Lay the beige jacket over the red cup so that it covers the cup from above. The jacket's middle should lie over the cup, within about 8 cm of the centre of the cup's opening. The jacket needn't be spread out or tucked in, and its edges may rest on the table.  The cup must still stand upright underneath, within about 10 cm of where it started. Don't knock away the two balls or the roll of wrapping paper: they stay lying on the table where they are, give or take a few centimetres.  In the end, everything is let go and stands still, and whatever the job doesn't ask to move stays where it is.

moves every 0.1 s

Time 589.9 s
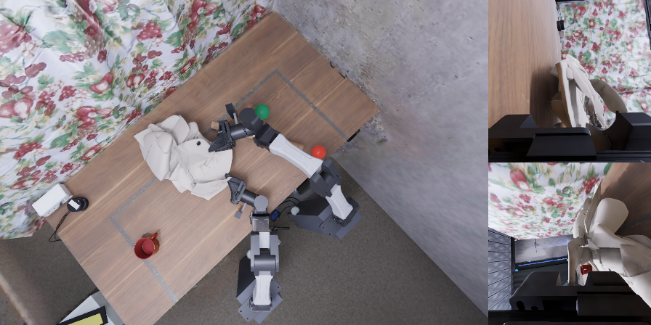C580 R469747306404519477519598500010 L482785289409499542503400502055

R499503500 L504498499
L503498500
L503499501
L503499501
L503499501
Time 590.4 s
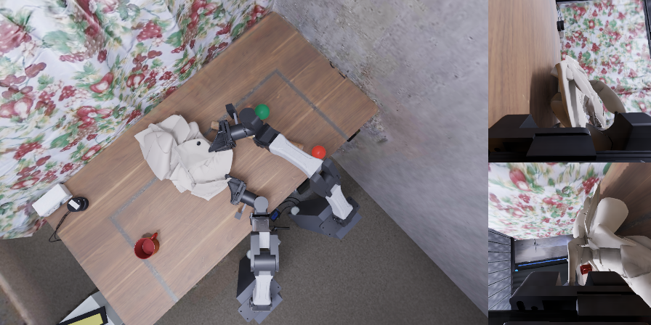C580 R469747306404519477520598500010 L482785288409498542503400502055

L503499501
L503499501
L503499502
L503499502
L502499502
L502499501
L502499501
L502499501
L502499501
L502498501
L502498501
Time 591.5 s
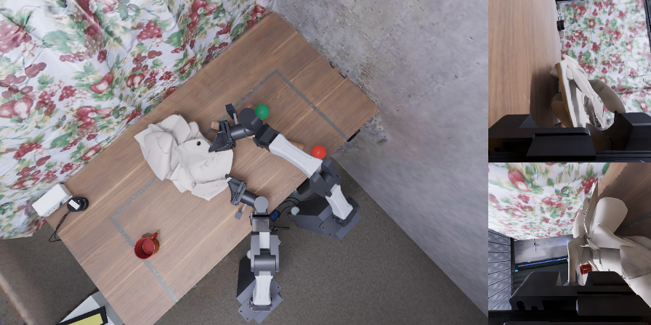C580 R469747307405519477520598499010 L482785288410499543503400502056

L501498501
hold
hold
hold
hold
